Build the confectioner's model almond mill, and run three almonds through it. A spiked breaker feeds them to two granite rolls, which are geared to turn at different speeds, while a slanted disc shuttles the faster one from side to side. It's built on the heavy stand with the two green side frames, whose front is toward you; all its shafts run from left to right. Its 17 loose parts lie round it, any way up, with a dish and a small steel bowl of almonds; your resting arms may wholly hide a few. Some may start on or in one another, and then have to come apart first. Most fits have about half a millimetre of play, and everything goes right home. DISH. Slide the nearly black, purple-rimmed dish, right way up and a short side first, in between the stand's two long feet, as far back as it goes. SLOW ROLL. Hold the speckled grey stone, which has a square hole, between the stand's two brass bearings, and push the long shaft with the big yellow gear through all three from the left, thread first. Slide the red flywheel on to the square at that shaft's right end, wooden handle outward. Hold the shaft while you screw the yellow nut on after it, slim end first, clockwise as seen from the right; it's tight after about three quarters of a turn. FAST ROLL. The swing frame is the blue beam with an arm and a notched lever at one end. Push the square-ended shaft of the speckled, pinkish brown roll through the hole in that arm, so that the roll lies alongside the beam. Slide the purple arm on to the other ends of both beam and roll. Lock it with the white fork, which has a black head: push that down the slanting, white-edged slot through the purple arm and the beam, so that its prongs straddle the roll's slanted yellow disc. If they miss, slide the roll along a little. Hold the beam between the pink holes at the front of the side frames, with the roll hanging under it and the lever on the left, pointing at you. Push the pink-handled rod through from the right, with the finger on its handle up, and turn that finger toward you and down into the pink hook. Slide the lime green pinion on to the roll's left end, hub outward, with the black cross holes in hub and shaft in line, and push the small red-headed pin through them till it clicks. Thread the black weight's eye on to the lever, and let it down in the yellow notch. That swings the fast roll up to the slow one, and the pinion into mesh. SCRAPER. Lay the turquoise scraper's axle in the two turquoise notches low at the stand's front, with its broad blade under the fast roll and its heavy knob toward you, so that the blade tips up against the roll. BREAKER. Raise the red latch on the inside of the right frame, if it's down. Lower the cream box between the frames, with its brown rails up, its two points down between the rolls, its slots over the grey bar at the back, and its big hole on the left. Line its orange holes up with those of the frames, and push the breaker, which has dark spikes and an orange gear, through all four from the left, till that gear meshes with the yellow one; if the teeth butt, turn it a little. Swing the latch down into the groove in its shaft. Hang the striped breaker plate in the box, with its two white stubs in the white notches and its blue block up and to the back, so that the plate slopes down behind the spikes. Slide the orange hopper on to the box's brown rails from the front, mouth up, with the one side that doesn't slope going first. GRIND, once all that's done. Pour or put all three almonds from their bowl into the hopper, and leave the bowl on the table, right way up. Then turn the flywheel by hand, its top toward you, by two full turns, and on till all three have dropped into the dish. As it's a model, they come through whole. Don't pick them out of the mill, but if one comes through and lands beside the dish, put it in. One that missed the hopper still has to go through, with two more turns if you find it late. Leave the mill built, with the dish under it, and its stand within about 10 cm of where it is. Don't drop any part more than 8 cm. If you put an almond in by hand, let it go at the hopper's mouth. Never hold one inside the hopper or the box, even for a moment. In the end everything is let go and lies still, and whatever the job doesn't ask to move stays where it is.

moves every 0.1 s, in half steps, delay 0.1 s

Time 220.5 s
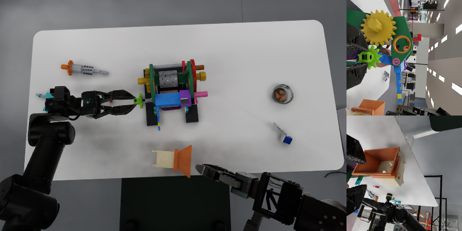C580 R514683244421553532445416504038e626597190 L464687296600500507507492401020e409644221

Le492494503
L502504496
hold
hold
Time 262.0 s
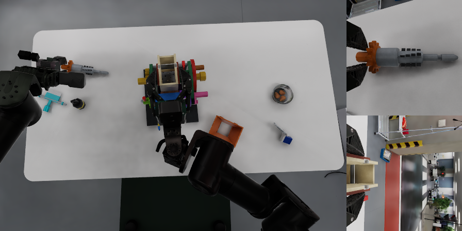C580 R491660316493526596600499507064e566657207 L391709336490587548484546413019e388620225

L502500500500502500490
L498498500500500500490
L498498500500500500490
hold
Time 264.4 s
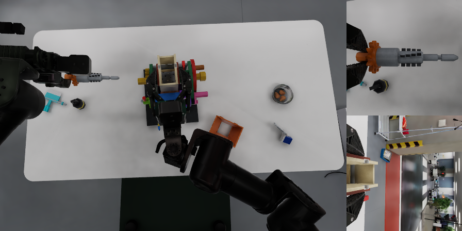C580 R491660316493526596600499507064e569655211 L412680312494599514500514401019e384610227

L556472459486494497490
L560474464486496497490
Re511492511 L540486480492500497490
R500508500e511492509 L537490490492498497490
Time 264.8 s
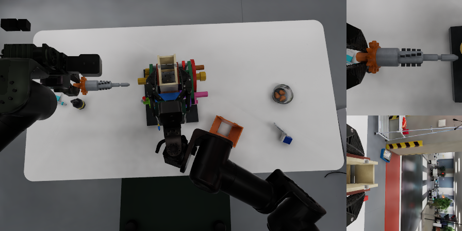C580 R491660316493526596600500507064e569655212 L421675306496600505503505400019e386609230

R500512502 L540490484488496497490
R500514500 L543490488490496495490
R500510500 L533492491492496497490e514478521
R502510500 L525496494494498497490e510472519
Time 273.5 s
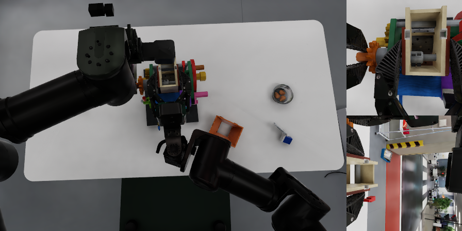C580 R491664316493526596600499507064e571654213 L465673305499600493507493401019e415597251

L510500501
L504500500
hold
hold
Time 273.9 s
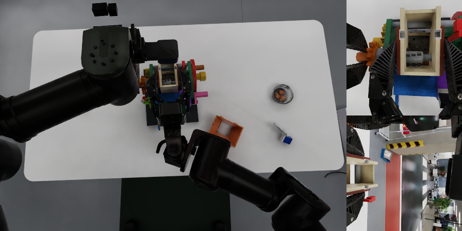C580 R491664316493526596600499507064e571654213 L467673305499600493507493401019e417597252

hold
L504502500
L508502501
L512500501
L512500501502498500490
L506500501
hold
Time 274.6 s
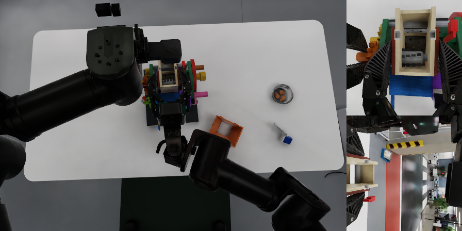C580 R491664316493526596600499507064e571654213 L468673305500600493509493401019e418597252

hold
hold
L506500501
L508500501
L510500501
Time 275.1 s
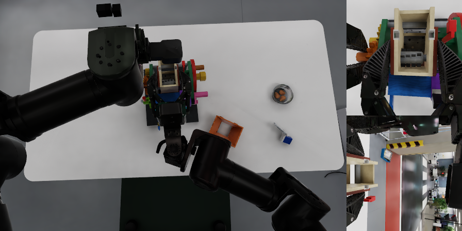C580 R491664316493526596600499507064e571654213 L469673305499600494508494401019e418597252

L508500501
L504500500
hold
hold
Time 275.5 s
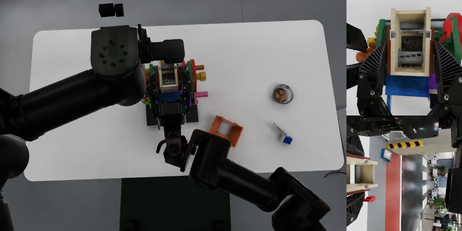C580 R491664316493526596600499507064e571654213 L470673305499600494509494401019e419597253

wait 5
L502500500500500500514
L502500500500500500514
L502500500500500500511
L498502502500500500505
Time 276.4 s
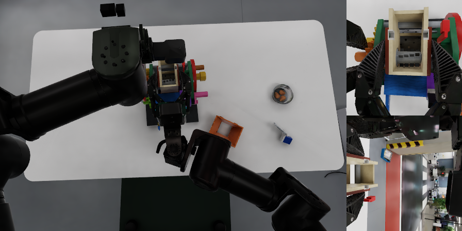C580 R491664316493526596600499507064e571654213 L471673306499600494508494401030e419597253

hold
hold
hold
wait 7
R500500500502500500514 L488482499
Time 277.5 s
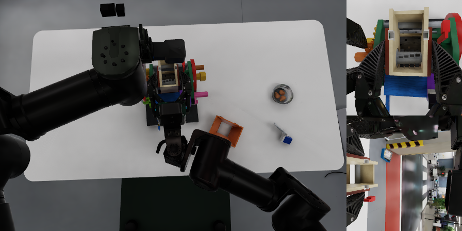C580 R491664316493526596600499507065e571654213 L470673305500600494508494401032e418596252

R500500500502500500510 L476464498
R500498502500500500507 L458452498500500500520
R502494504 L446450493500500500520
R502492504 L460468496502498500515
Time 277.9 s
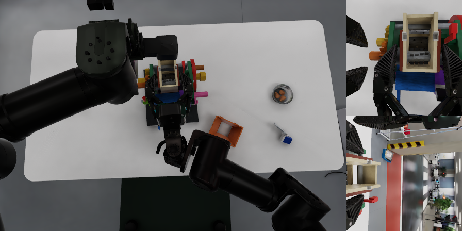C580 R491665316493526596600499507073e571654213 L462665305500600493509493401048e410594250

R500492502 L458492494509490491506
R500494502 L447506485516482481500e410524453
L434516479516476477500
L438520478516478477500
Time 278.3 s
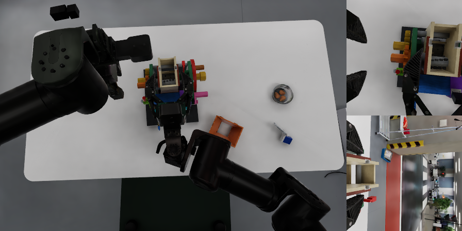C580 R491664316493526596600499507073e571653213 L451666303512599506521503402051e397597241

L458516480510486485500
R500484500e507492513 L458518480509488487500
R500466500e506490519 L449522483516484483500
R498466500 L448524481510484485500
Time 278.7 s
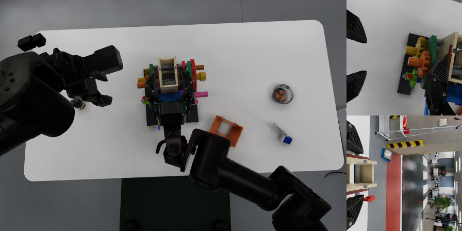C580 R491660316493526596600499507073e572652215 L441670300521596517533509406051e383605227

R500468500500494502500 L452524479510486485500
R500464502498490504500 L445526483514484483500
R506462505500490502500 L444526480509484487500
R506472505495486508500 L446526479509484487500
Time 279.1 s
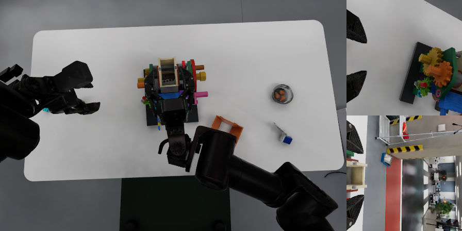C580 R491654316487527596599501513073e575650217 L432675297529592526542512410051e374608213

R507482507491482511500 L442528480514484483500
R513482509493486509500 L438530478511484487500
R515486510491488513500 L434532477509482487500
R513490509486488517500 L434534477512482485500
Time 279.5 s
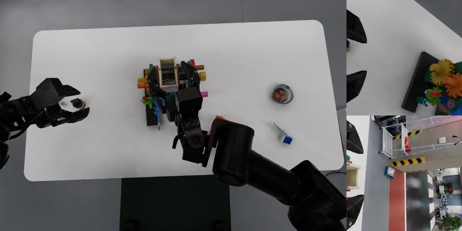C580 R491651317471533590596514526073e582647217 L421680295537583541555516418051e367601196

R519490514489492513500 L430536477509484489500
R517494514487494513500 L432540473507484489500
R517498514482494516500 L432542473509482487500
R519496514484496515500 L432542471507484489500
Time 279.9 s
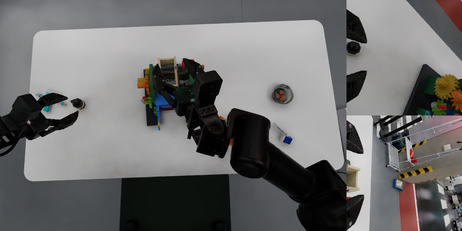C580 R493650318462538584592527529073e586645218 L410684293540575552565517426051e364592188

R521498516485498513500 L434542471507484487500
R519500516481496514500 L432542475510482485500
R521500516483498512500 L436542474507484489500
R522498518483500510500 L438540474509484487500
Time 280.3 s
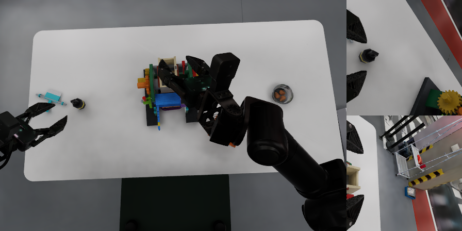C580 R496650321456545578588540527073e588642220 L398691289541566562575515435051e364590185

R519504514477500512500 L436538478512482483500
R520500518481500508500 L444542476507484487500
R518502518479500506460 L448542479509482487500
R517506516473498505460 L443538484514480483500
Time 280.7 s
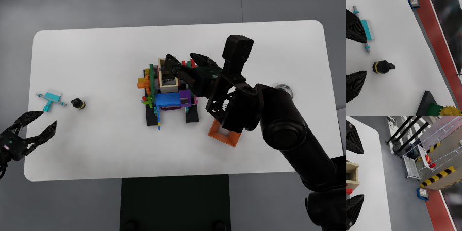C580 R499651322452554569584550520066e588639224 L386695287540554574583512446051e364596184

R515502516480498504460 L458540480507486487500
R515504516478498500460 L458540482510484485500
R511512509472496499466e482474540 L453532491516482481500
R509506513482498498478 L465538485507488489500
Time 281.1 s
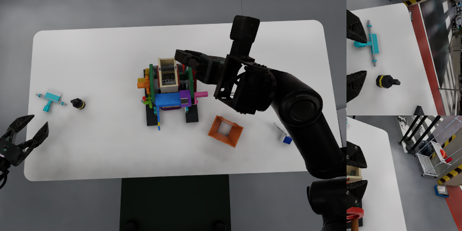C580 R501653325449566556583554512003e586634231 L376702284536541584591505459051e367609184

R507510511484496496494 L473530493507488491500
R504516502482494496500 L474522501509488489500
R506514505484496494500 L480526498507490489500
R502510502490498495500 L486516503505492492500
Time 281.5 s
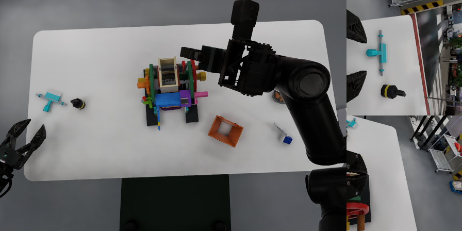C580 R503655325450573547584553509000e584630235 L371706284532535588594501465051e370618184

R500510502494498497500 L495512510
R498514500 L501508514e510520497
R498514500 L502508516e510520499
R498514498498498500500 L499508514
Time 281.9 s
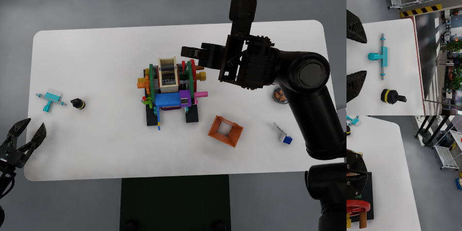C580 R503657326450574545585552508000e583628237 L370709286531534589594500467051e372623184

R498516498496498500500 L503510512
R500516498 L502506516
R498510498498498498500 L503504514
R498506498 L503502508
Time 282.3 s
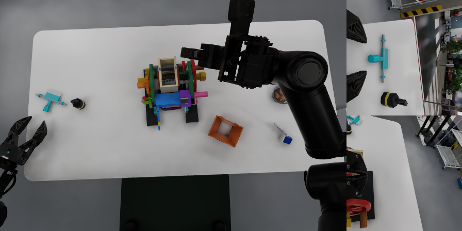C580 R503659326450575543585552508000e583628238 L370710288531534589594500467051e373625184

L504500504
L504502502
R500504498 L504502502
R500504498 L504500502
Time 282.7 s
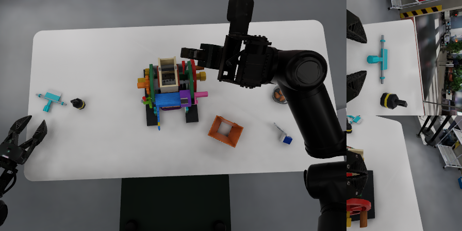C580 R503659326451575543585551508000e582628238 L370710288531534589594500467051e374625185

hold
hold
hold
R500510498 L509506513500500500489
R500522496 L515512528500500500489
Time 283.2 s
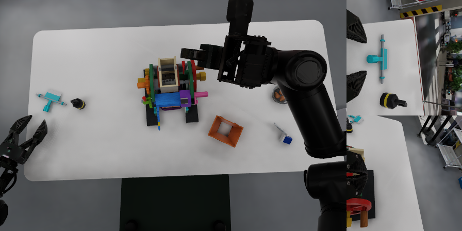C580 R502659326450575543585552509000e583629237 L371710289531534589594500467049e374627186

R501514486 L514514538500500500492
R504500478 L510512541
R504490478 L507508533
R506492480 L506504523
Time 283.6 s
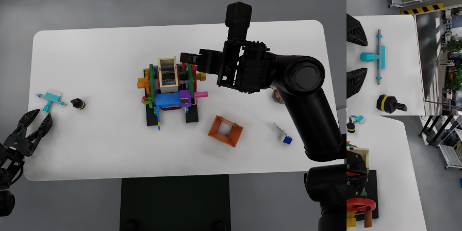C580 R502660322450575543585551509000e584630235 L374713297532534589594500467041e377630189

R504494478 L501504510502500500466
R504496476 L498502504502500500467
R505498474 L496500500500498502475
R505498474 L496498502500498502491
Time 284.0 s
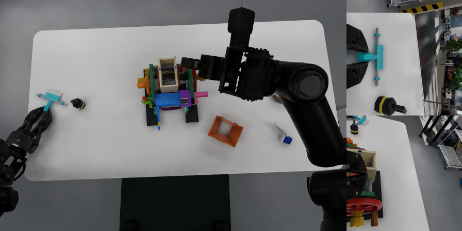C580 R503659317450575543585551509000e586632233 L374714298531533589594500467018e378632190

R504502476 L498498498500500500491
R502504476 L496500498500500500491
R505506474 L496500498
R505508474
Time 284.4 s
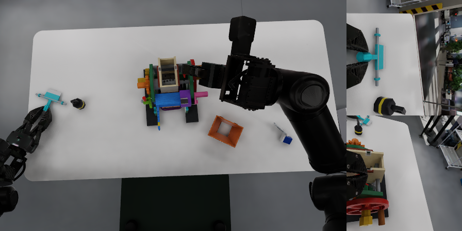C580 R503659313450575543585551509000e588633230 L374714298531533589594500467018e378632190

R504512476
R504514476
R503510486
R505510490
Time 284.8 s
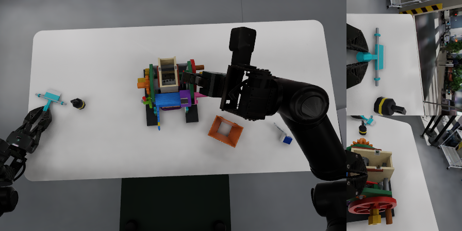C580 R503661308450575543585552509000e590635227 L374714297531533589594500467018e378632190

R505510490
R503514488
R503514490
R503514492
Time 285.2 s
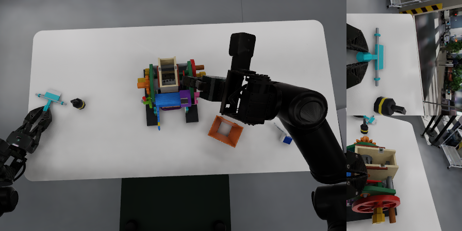C580 R503663306450575543585551509000e590636225 L374714297531533589594500467018e378632190

R503514492
R503510494
R502508496
R502508496
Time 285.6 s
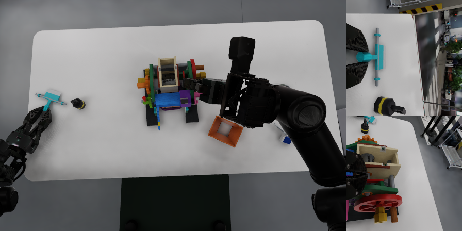C580 R504664306450575543585552509000e591637224 L374714297531533589594500467018e377630189

R502506496
R502506496
R502508496
R502506498
R502506498
R502506498
R500504498
R500504498
R500504498
R500504498
R500504498
R500504498
R500504498
R500504498
R500482498 L498480500
R500460498 L498458500
R512438497500504502535 L506436497498496500490
R526428497502506504535 L521424494496492500490
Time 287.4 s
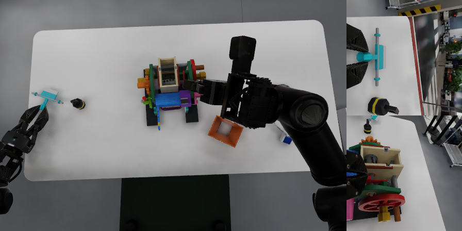C580 R505659304451577541586551506006e592636223 L373706298528534590595501470018e373623188

R537456494501514506529 L546436484496496500490
R539482490497522508512 L562454480496496500490
R538500482493524509500e539500454 L567462476496496498490
R521496490497514506500e533488473 L544476484
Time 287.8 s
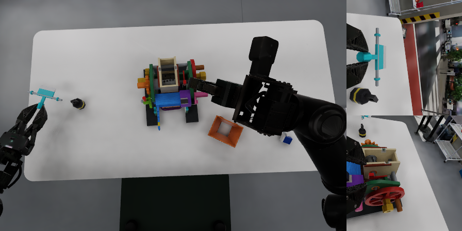C580 R512655301453575545583556493035e597636218 L382694295523535591597500475018e366608185

R527502487498512504500 L546484484498498498490
R534506481495518508500 L556484481496494500490
R544510478495524510500 L575478477
R527502487497514506500 L548486487
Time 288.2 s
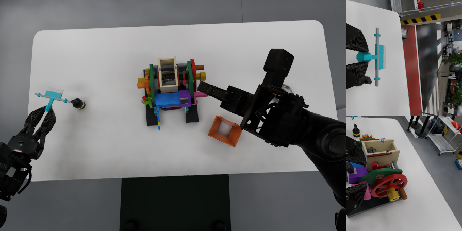C580 R519658297456575548579559480035e604635209 L394689291521536591597499478018e365601184

R532504485497514506500e528488463 L546492486498498500490
R544506484497522508500e533486449 L556492481498494502490
R553516475493524507500 L579488476
R530508483495514506500 L550494485
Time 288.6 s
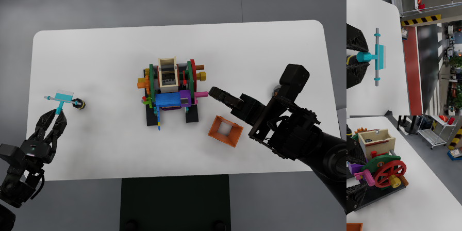C580 R527661293459575551573561469035e608634200 L403687288518537591598500480018e365600184

R534508485497514506500 L546496486498498498490
R544510480497520508500 L556494481498494500490
R555518475493524507500 L579492478
R534508485498514504500 L556498485
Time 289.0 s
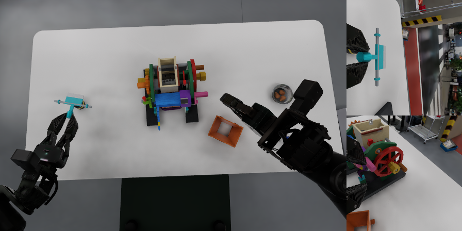C580 R535664289462576553565563457035e611633189 L414686285516538591599500483018e365600184

R536508485498514504500 L554498487498498498490
R548512481495520508500 L562498482
R559520474493524509500 L582494480498498496490
R538510484497516506500 L551498489
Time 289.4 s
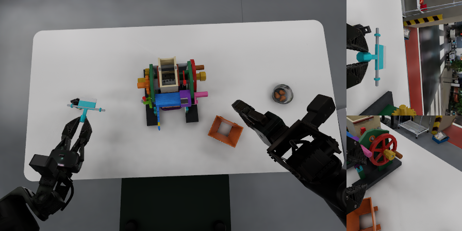C580 R544669284466577554556563446035e612632177 L426685281513539591599499486018e366605184

R536510483497516506500 L556496487500500498490
R548514481497520508500 L564498484500496500490
R559520476495524508500 L582496482
R540510486497516506500 L553496489
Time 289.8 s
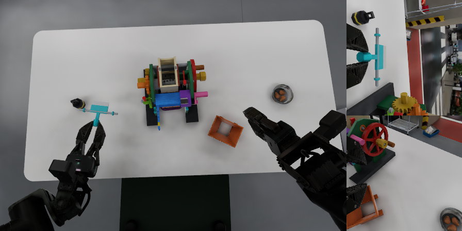C580 R553673279469577556545563437035e610632166 L437685278512540591599499488018e368612184

R537510488497516506500 L551498489498498498490
R550516483495520508500 L562500486
R559522476493524507500 L584496482500498496490e531572489
R542512486498516504500 L551498491e523550486
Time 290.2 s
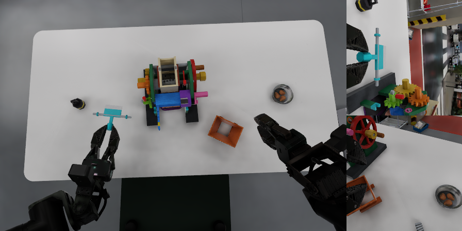C580 R561677275472578556535562430035e607632158 L447685275509541591599500490018e371620183

R538510486497516506500 L549500489498496498490
R550516483495522508500 L560502486
R560522478495526508500 L582498482500498496490
R539512488498516504500 L551500491
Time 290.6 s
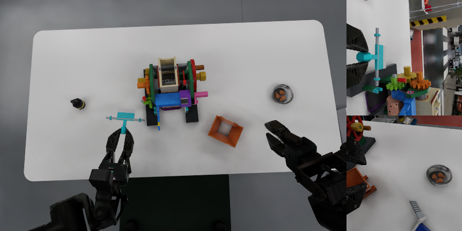C580 R570682270477579556522561423035e603633149 L459686272507542591600500493018e378633182

R537512488497516506500 L553500491498498498490
R548516485495522508500 L563502488500496500490
R558522478493526507500 L580502484500496496490
R537510488498516504500 L549504491
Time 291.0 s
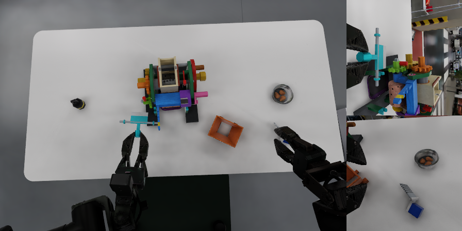C580 R578686266480581556510558419035e599633145 L469687269504542591600499496018e386642182

R537512490498516504500 L551506493498498500490
R546516486495520508500 L561508492498496502490e568554485
R554522481495524510500 L580508486498496498490e585560476
R537512490498516504500 L545508490
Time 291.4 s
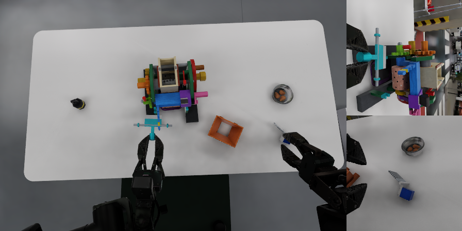C580 R586690262483582554496555416035e595633141 L482688267502543590600499498018e399652181

R537514492498518504500 L547512497498494500490
R545520488495524508500 L560516502498490502490
R548522487493526507500 L570514501496494498490e591540477
R543520492495522506500 L543508516498494498490e569526477
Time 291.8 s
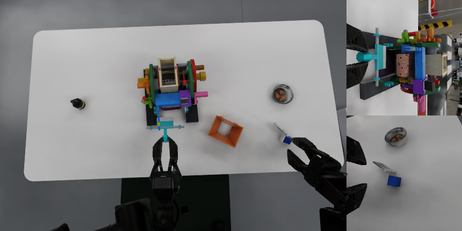C580 R594696258487584552481550415035e592634139 L493691267498544590600499503018e412659179

R536518498497518506500 L514510523496492500490
R532518499497516506500 L507506529498494502490
R526512503500514504500 L508502525500494500490e535510491
R515510510502508502500 L505500515e526506482
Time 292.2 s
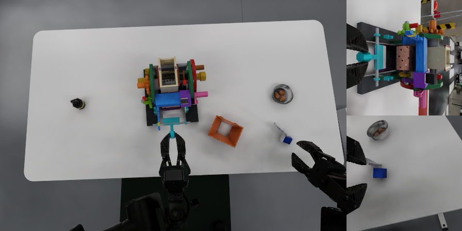C580 R599700257490585551471546416035e591636139 L494692271494545589600499507018e419661177

R509510513
R507508515
R507506515 L504498502
R505506515 L504498502e512502485
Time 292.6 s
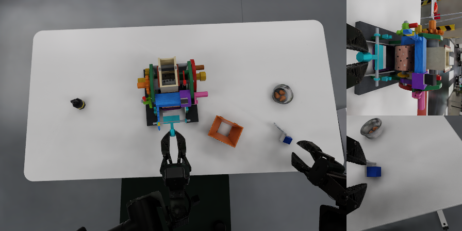C580 R600703258489585551470546417035e590637140 L494692272494545589600499507018e421662175

R505506515 Le512502481
R505504515
R505498513
R503494510
